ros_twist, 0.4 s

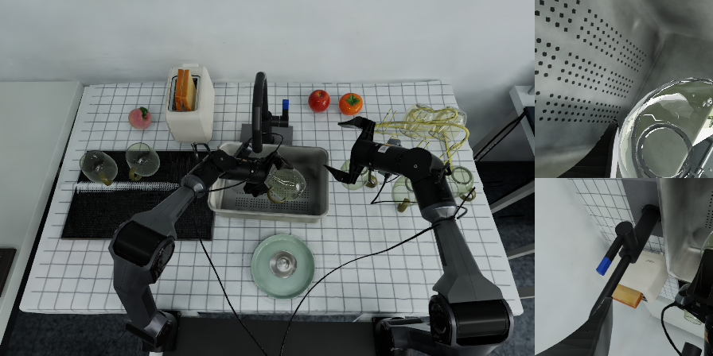R 403 -143 278, 55 57 -61, -83 29 -48, 99. L 393 -4 126, 18 -71 -68, 42 -57 71, 87. Camera 9 -1 937, 42 3 -91, 3 -100 -2

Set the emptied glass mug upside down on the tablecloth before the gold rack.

right_twist: {linear: {x: -0.127, y: -0.038, z: 0.014}, angular: {x: -0.32, y: -0.03, z: -0.03}}
right_gripper: {position: 0.100}
left_twist: {linear: {x: -0.041, y: -0.069, z: 0.040}, angular: {x: -0.48, y: 0.50, z: 0.11}}
left_gripper: {position: 0.046}
